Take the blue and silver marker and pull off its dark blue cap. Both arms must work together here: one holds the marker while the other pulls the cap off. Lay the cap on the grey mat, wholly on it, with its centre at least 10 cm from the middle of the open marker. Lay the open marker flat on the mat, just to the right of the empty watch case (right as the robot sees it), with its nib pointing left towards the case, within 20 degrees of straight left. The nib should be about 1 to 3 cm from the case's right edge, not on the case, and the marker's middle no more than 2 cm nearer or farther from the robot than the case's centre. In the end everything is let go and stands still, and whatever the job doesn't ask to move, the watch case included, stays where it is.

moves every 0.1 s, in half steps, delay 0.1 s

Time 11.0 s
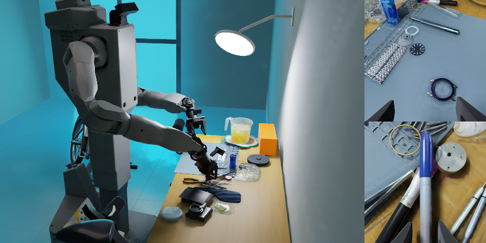C520 R537715648545586526551500414020e417627602 L525695730529550419405505470055e424676842

R502502499498500501481
R502502499500500500491
R503502501500500500491
R500502500500500500491
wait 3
R501490497
R502478495
R502458495
R506442493
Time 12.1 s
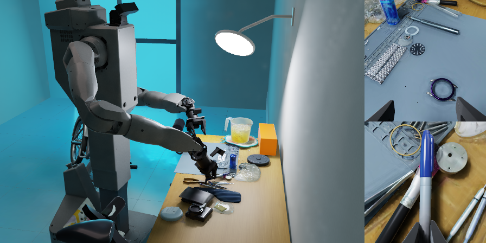C520 R537715648544586526551500414009e417626602 L525695730529550419405505470055e424676842

R494442517499492498491 L503496497502504499500
R483446540499486498491 L506494493503510501500
R482462543501486497491 L511492494502508499500
R479478546502482499491 L514498486502514499494
R470490556500478500491 L506506475503522503494
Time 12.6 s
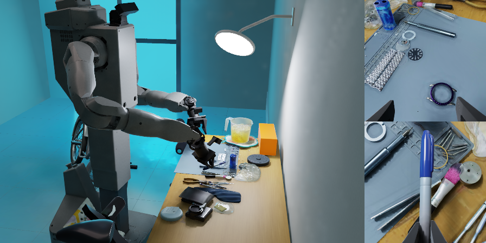C520 R534704655542586530558500419009e416622599 L526693728524551417403505475053e429675842

R468490563500476500491 L509508471505526502500
R470488569501474497491 L513504472504524499500
R473490565501476497491 L510510471504524499500
R470494564501476497491e500514506 L504518471504524500500
R468498569502474499491e502522510 L501518474504526500491
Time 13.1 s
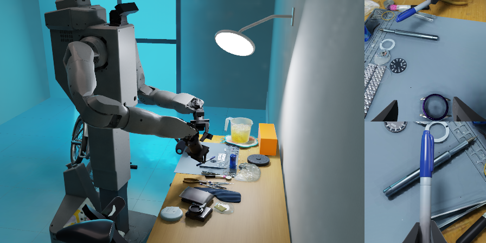C520 R525705669535586537573499432009e417621599 L525696720504553415400503497048e443674840

R467506567502476499491 L501516480504524500491
R469510560500480500491 L506512487504520500500
R477504547500484500491 L507508491504514499500
R483500536502484499491 L506506493504516499500
R490500529502484499491e501516508 L500508494504518500500
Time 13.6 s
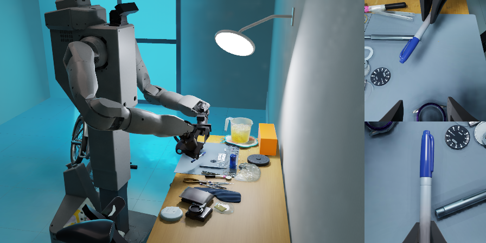C520 R517707683527586543584500446009e418624601 L524700716488555418401502516039e453672836

R494498524500486500491e500518511 L502508493503516501500
R492502524502488499491 L505504496502512499500
R486506520500490500491 L503504497502510499500
R490504514500492500491 L501504497503508501500
R494500513500488500491 L501504497503508501495
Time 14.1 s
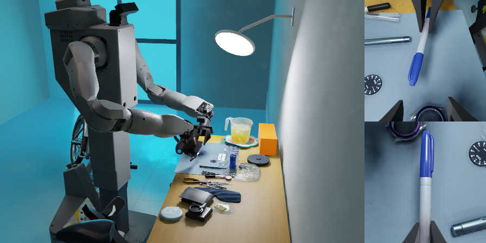C520 R515707688523586545590499456009e419627603 L523701714478557421404501528039e458671834

R497498516502484499491e503512508 L501504497502508499495
R497496516502484499491e502516510 L500504496502508499500
R503498508501494497491
R498502505
hold
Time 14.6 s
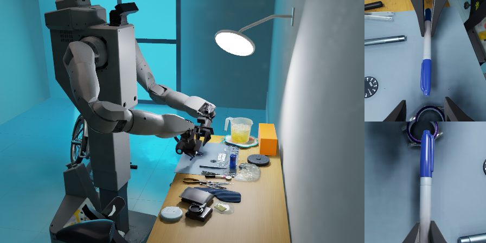C520 R514707691518586548594499465009e420628604 L523702714474558423405500533034e461670833

hold
R501496502
R501496502
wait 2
L497508486500502500495
L492516473500502500495
L489520464500500500494
L485518461
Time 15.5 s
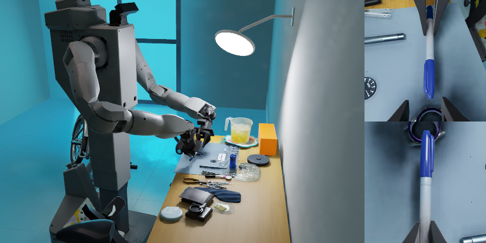C520 R514708691518586548594500465009e420629604 L522705712473558424406500534028e461671831

L491514469498500501495
L495514476
Re492512503 L499508485500498500476
Re493512505 L502502493500498500478
R494502502 L500500496500500500491
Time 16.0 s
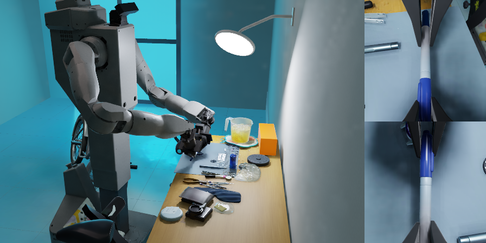C520 R514708691519586547594498465009e419629604 L520708706472558424406500534010e461673827

L499500496500500500491
L505496502499498498491
L507494508
L509498520
L513494529
L521496546
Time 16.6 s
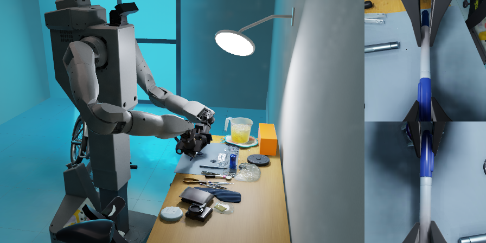C520 R514707691519586548594499465009e419630605 L520708707472558424406500535010e461673827

R499502498 L525500557
R495510493 L531510574
R494518483 L539518584504496499491
R493520481 L538520580506496498491
R494518496 L517518551
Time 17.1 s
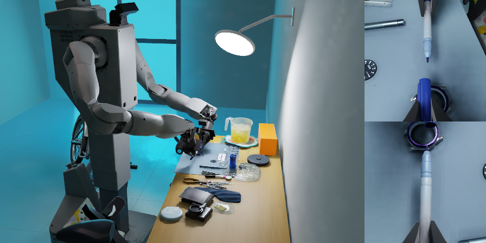C520 R514708691519586548594499465009e419630605 L527708721473558423406501533010e460670834

R497514499 L503514531
R498514501 L498516524
R501512502 L503516525
R501510502 L504512522
R503508501 L505506519
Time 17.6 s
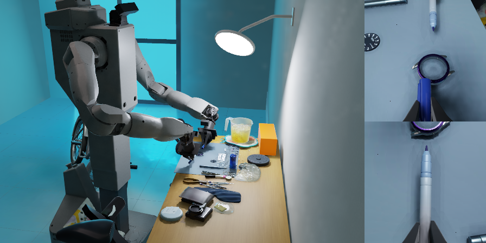C520 R512712690518586548594500465009e418631605 L529711727474558423406502534010e460668838

R503504503 L500504513
R503504503 L498508511
R503506503 L499510513
R503508503e496514506 L501510515
R503506501e496512506 L500508513
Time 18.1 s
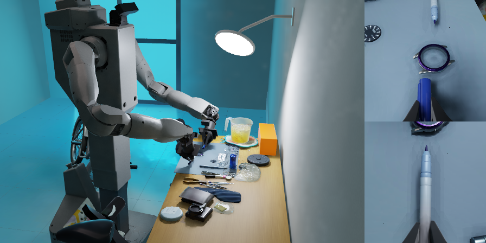C520 R512713690518586548594500465009e418632605 L530712730474558423406502534010e460668839

R500506504 L499504509
R501498504 L497502503
R505496502 L497502503
R505496502 L497502503
R505496502
R503498503
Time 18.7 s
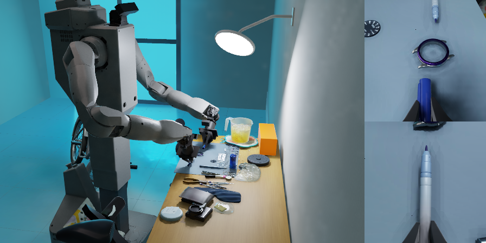C520 R511715690517586547594500465009e417633605 L530712731473558423406501534010e460668840

R503498503
hold
hold
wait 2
R504506500 L500506500
R507512502 L500514500
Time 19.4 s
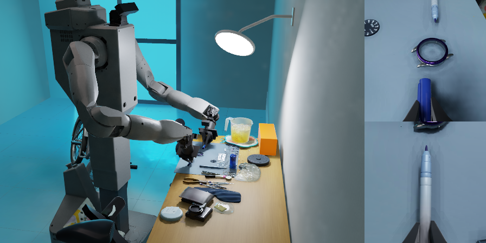C520 R511715690518586548594500465009e417633606 L530713731473558423406501534010e460668840

R507514502 L499518498
R505514502 L499516498
R501514502 L499512498
R498512501 L498510494
R496508500500500500514 L499506496500500500514
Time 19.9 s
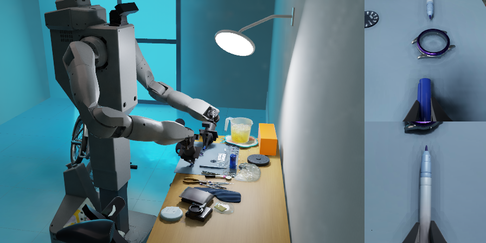C520 R514716691518586548594500465009e418634607 L531715733473558423406501533010e460668839

R497504499500500500507 L499502496500500500511
R497504499498500501517 L499500496500500500517
R499504498498500501510 L499500496500500500508
R499494498500500500507 L499492498500500500505
R497484499 L499484498
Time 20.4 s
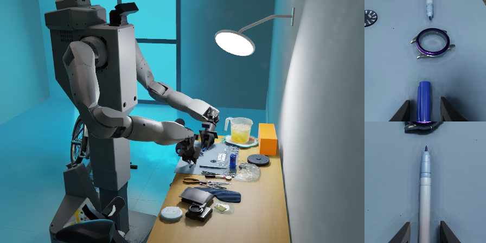C520 R514717691518586548594499465026e418634607 L530716732473558423406501534027e460668839

R497464492500500500507 L501464504500500500507
R495446487498500501507 L503444508500500500507
R495424470498500501516 L510426526500500500516
R495412457499502498513 L515420541502500499513
R493428453499502498516e466470470 L515436541502500499516
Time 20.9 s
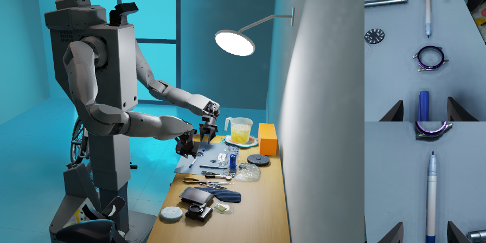C520 R511706689517586548594500466041e416630604 L531704734473557423406501534042e460666842

R490452457498502501510e468480478 L511458536502500499510
R489484476499500503506 L503484520501500502505
R486506492 L496500506
R492506501 L493502498
L497502497
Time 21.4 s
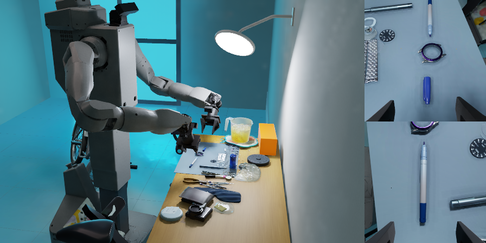C520 R511697682518586548594499465054e411626599 L534696741473558423406501534054e462662848

hold
hold
hold
hold
hold
hold
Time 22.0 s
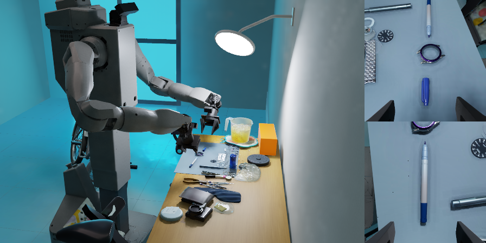C520 R511697682518586548594500465054e411626599 L534696740473558423406501534054e462662848

hold
hold
hold
hold
hold
